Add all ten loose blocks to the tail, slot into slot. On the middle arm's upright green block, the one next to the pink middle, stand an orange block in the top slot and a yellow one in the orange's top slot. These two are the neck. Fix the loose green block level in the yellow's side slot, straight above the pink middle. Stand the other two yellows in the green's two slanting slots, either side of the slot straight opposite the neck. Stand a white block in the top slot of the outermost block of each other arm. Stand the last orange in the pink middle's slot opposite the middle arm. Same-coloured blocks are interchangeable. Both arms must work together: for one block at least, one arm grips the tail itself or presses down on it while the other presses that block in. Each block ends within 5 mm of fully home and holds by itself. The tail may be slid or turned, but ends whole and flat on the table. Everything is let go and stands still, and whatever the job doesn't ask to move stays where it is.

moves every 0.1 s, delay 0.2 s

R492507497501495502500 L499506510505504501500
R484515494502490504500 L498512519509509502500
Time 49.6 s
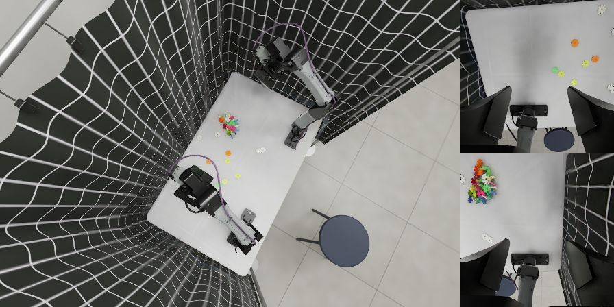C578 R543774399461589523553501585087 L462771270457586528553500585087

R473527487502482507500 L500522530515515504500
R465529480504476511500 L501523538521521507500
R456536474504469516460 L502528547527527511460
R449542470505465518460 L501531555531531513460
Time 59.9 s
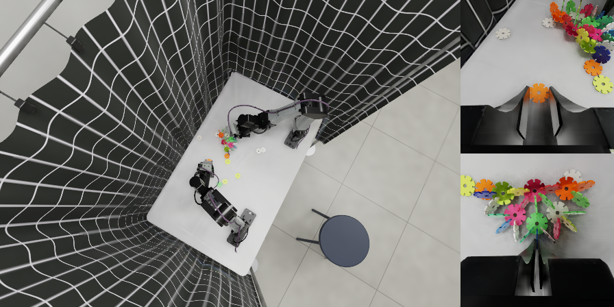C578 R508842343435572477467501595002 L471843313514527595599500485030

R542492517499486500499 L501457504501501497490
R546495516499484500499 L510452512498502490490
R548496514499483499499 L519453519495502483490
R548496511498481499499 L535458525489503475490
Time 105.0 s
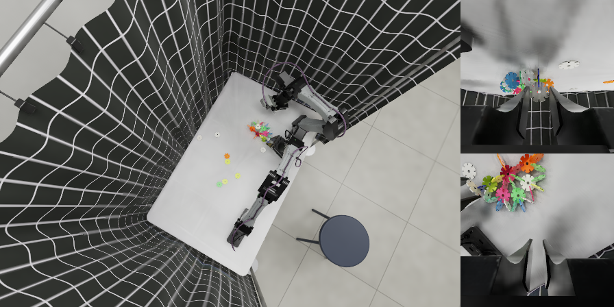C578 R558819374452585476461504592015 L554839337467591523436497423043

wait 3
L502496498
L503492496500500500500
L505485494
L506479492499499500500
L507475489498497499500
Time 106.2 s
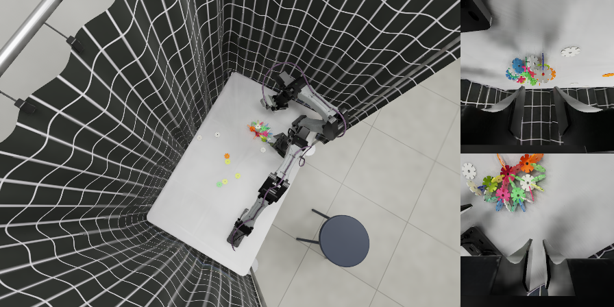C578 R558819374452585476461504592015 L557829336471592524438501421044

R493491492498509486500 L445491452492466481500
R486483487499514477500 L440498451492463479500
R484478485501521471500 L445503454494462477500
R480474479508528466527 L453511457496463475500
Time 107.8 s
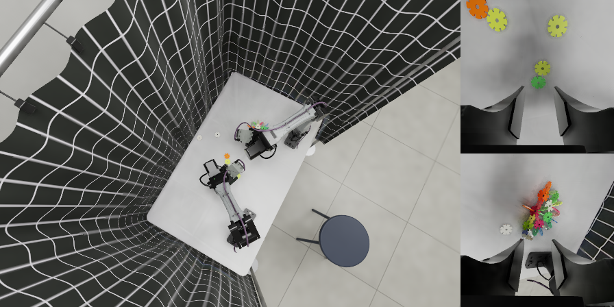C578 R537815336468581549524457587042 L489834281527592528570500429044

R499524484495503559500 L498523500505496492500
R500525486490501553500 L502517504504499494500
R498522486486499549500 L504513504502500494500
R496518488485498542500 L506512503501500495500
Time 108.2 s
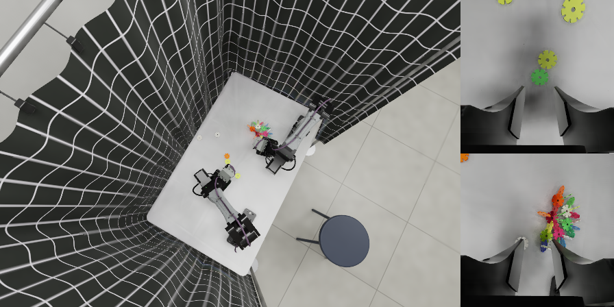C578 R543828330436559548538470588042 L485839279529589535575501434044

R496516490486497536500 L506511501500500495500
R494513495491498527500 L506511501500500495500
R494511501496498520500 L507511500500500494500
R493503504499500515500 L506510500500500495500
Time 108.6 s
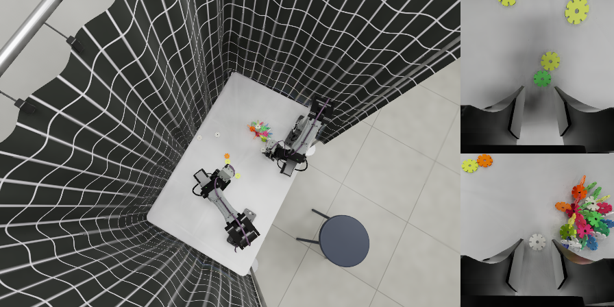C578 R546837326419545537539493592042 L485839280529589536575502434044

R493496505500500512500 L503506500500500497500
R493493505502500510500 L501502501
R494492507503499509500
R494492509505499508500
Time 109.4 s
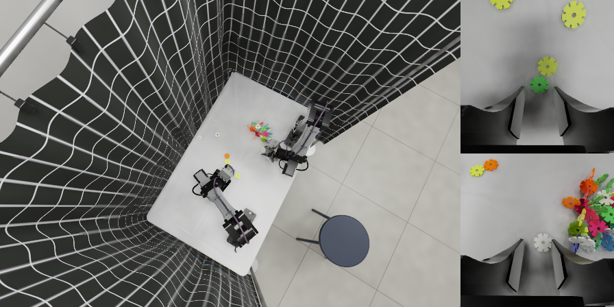C578 R545839326415538536539500592042 L487841280533587536575499434044

R498497502
R500499502
R501500502
R501501502
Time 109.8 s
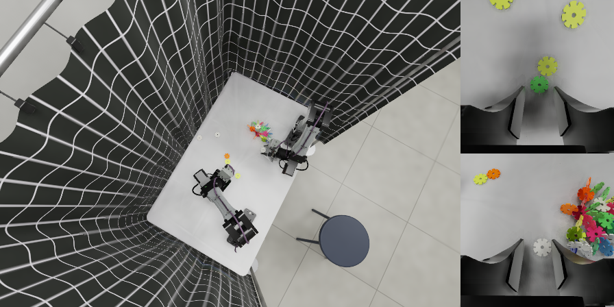C578 R544838326413534536539501592042 L487841280533587536575499434044

R501501502
R501501502
R501501502
R501501502
R501501502
R501501502
R501501502
R501501502
R501501501
hold
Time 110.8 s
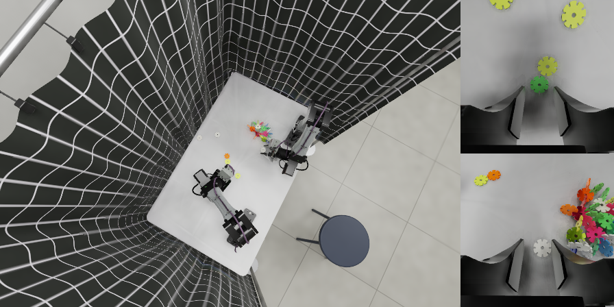C578 R544838326413534536539501592042 L487841280533587536575499434044

hold
hold
hold
R502506501
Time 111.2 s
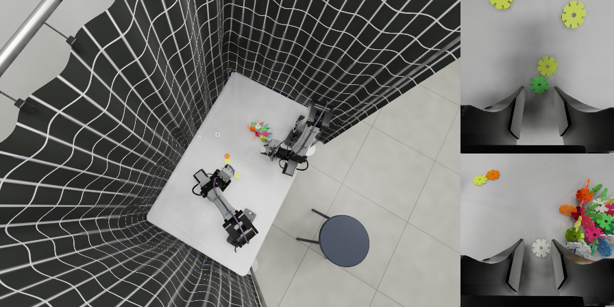C578 R544838326413534537539500592042 L487841280533587536575499434044

R503510502
R504512503
R503511500
R502508496495501501500
R500509493494501501500
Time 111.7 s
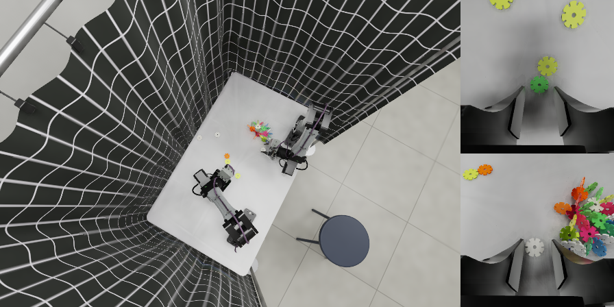C578 R545840329414534538539494592042 L487841280533587536575499434044

R500510492494500501500
R499507491494500502500
R500507491493500501500
R501508492493501500500
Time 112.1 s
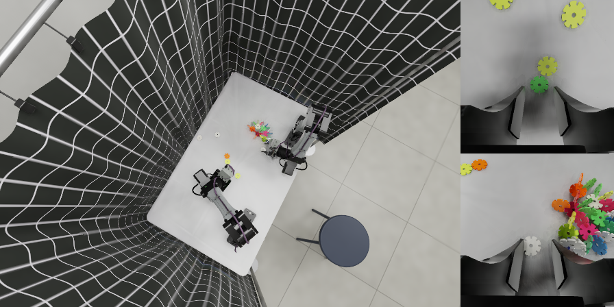C578 R546842330414533539539493592042 L487841280533587536575499434044

R501508492493501499500
R501508492493501499500
R501508492493500499500
R501508492493500499500
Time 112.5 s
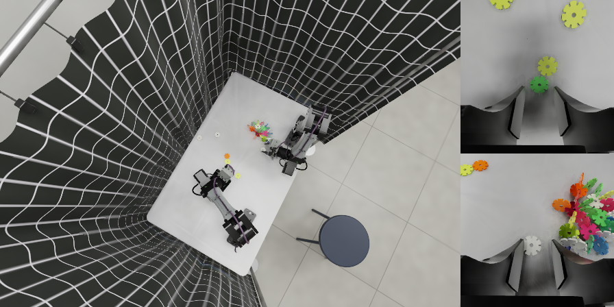C578 R546842330414533539539494592042 L487841280533587536575499434044

R501508492493500499500
R501508492493501498500
R501508492493501498500
R501508492493501498500
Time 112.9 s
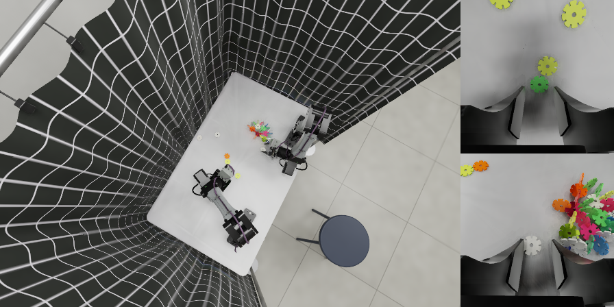C578 R546842330414532539539495592042 L486842280533587536575499434044

R501508492493501498500
R501502495497500499500
R500496498500500500500
R499497495496500501500
R499498492491500501500
R499498491489500502500
R499498491489500502500
R498498492492500502500
R498497492493500502500
R498497492494500502500
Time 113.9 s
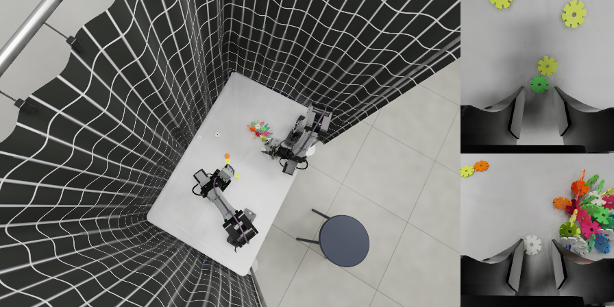C578 R546842329414534538540499592042 L486842280533587536575499434044

R498497492494500502500
R498497493495500502500
R498497495496500502500
R498498496
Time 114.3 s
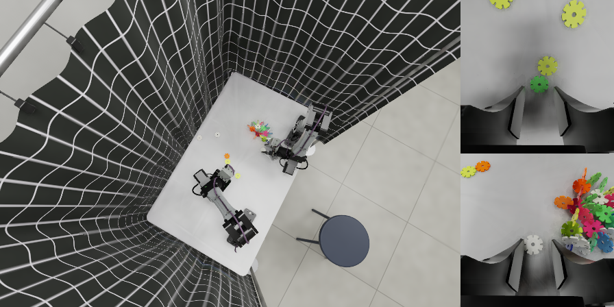C578 R546842329414535537540501592042 L487842280533587536575499434044

R499499497
hold
hold
hold
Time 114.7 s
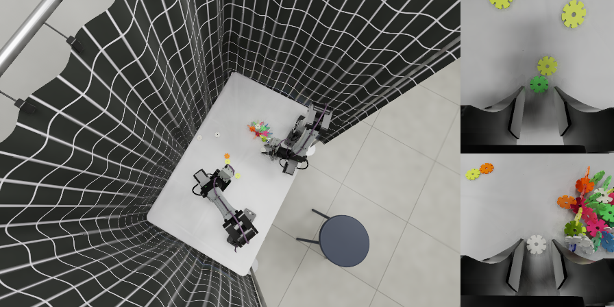C578 R546842328414535536540504592042 L487842280533587536575499434044

hold
R499502500503500499500
R499505500505500498500
R500507500505500497500
R501507499503500497500
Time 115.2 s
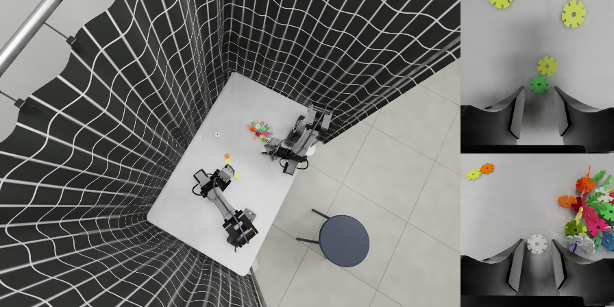C578 R546842328414535536540504592042 L487842280533587536575499434044

R501505499502500497500
R501505499
R501505499
R501505499
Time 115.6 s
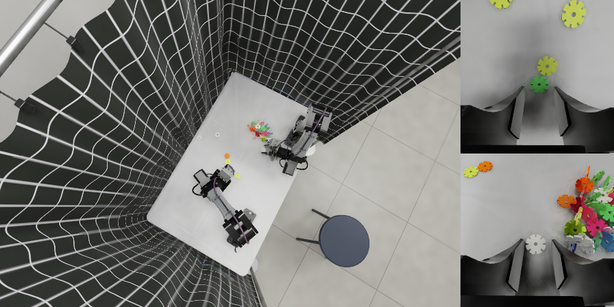C578 R546843328414535537540502592042 L487842280533587536575499434044

R501505499
R501505499
R501505499
R501504499
R501504499
R501504499
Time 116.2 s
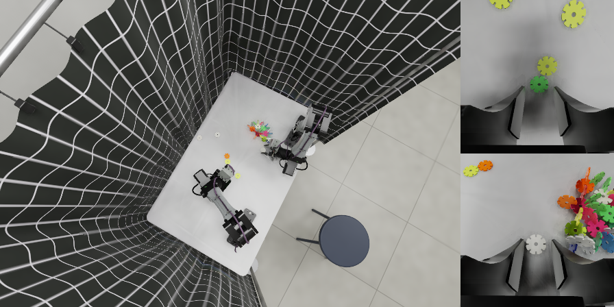C578 R545843328414534537539500592042 L487842280533587536575499434044

R501504500
R502504500
R502504500499501498460
R502504500499501498460
R502504501499501498471
R502504501499501498471
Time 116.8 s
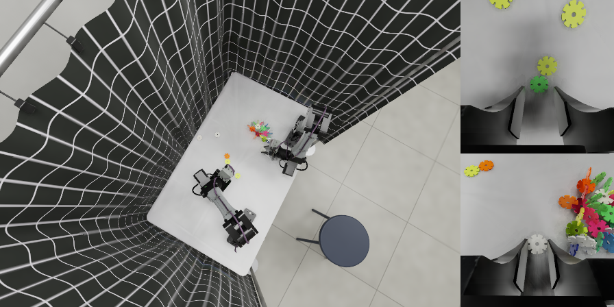C578 R545843327413534537539500592030 L487842280533587536575499434044

R502504501499501498471
R499498501501500501490
R496492501502500504490
R497486502502500504490
R498480503503500503490
R499472504505500500490
R500465506507501498490
R497464509511503490490
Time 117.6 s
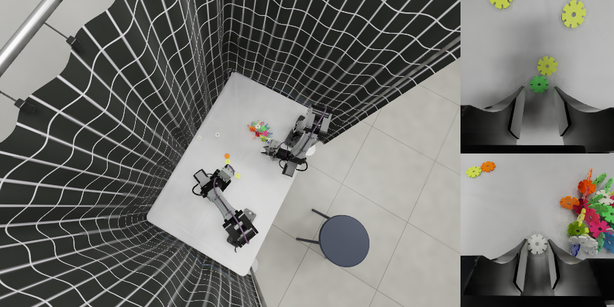C578 R545841326414534537539500592030 L487842280533587536575499434044

R494468513517505482490
R489470519521508473490
R487471521523508466490
R490474523522506460490
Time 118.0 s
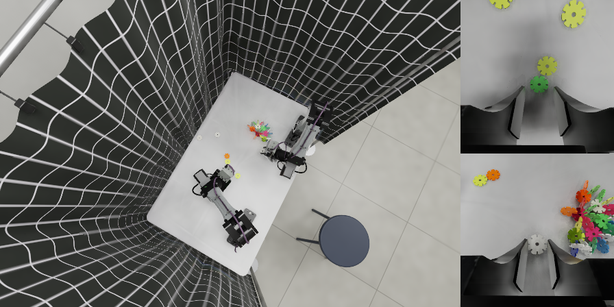C578 R541833324421544544545492589030 L487842280533587536575499434044

R496479525520505456490
R506484527516503453490
R513486528512502452490
R519489529507500452490
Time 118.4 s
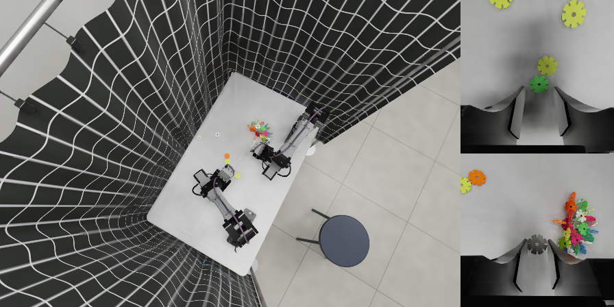C578 R534826327446563556547467582030 L487842280533587536575499434044

R523490528503499451490
R524490527497498452490
R524489524492497453490
R526490523485496456490
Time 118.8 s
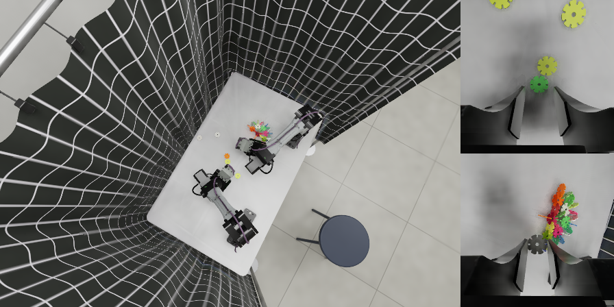C578 R534825332478580556532451581030 L487842280533587536575499434044

R527490522480495459490
R533494523475494463490
R537497523471493467490
R541502522471493473490
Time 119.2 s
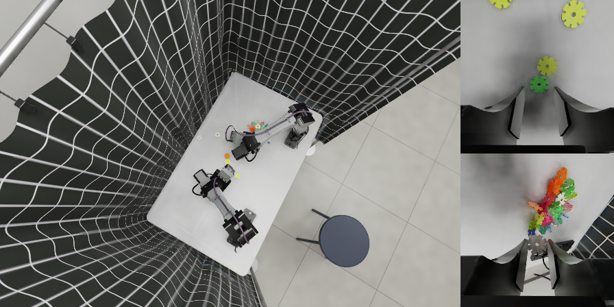C578 R537825339509592539516460590030 L487842280533587536575499434044

R546505521471493478490
R542505517474494485490
R533506513476496493490
R523507508483497497490
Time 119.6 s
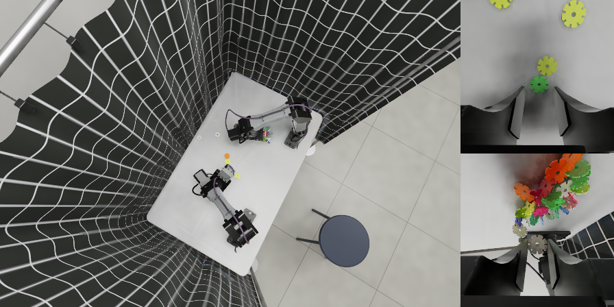C578 R548828347532594514508483598030 L487842280533587536575499434044

R518509505488498498490
R512504502493498499490
R509500501496498500490
R508497501
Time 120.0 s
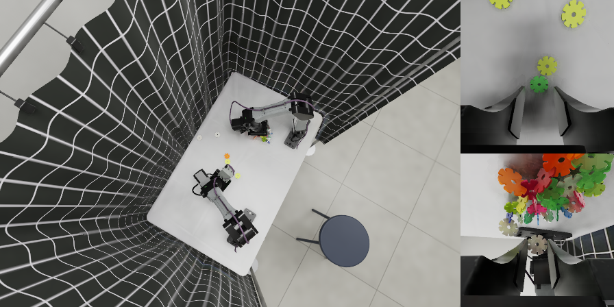C578 R552832350536593501506497600030 L487842280533587536575499434044

R509496501
R510495501
R510495501
R508495501
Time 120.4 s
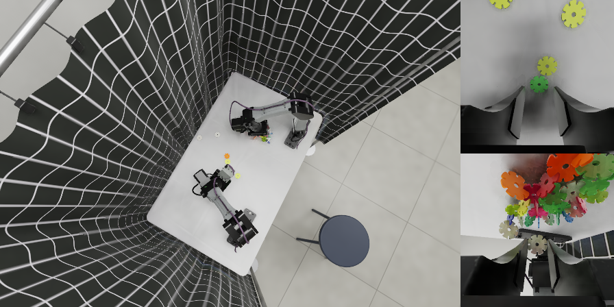C578 R552832349535594500505499600030 L487842280533588536575499434044

R507496501
R506497501
R505498501
R505498501
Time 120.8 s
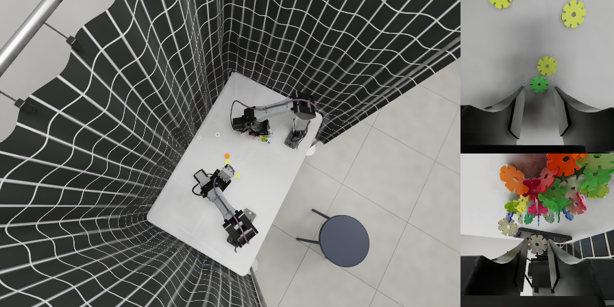C578 R553832350534594499505499600030 L487842280533588536575499434044

R504498501
R504498500
R503498500
R502499500
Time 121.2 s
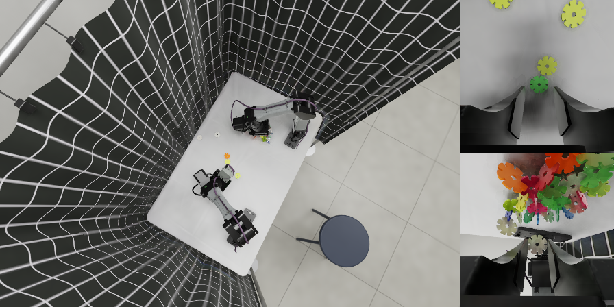C578 R554832350535594499505499600030 L487842280533588536575499434044

hold
hold
hold
R499503500501500500490
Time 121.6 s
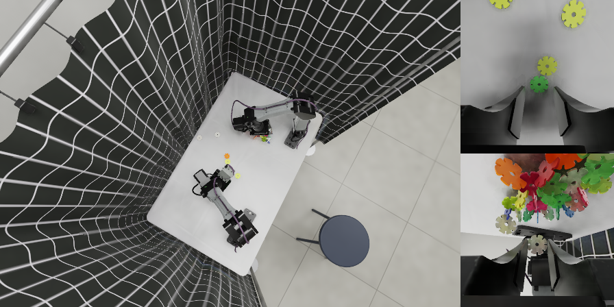C578 R554831350536593499505499600030 L487842280533588536575499434044

R499506501502500499490
R499509501503500499490
R498512501503500499490
R497514501
R495516501
R493515501
R491514501503501502490
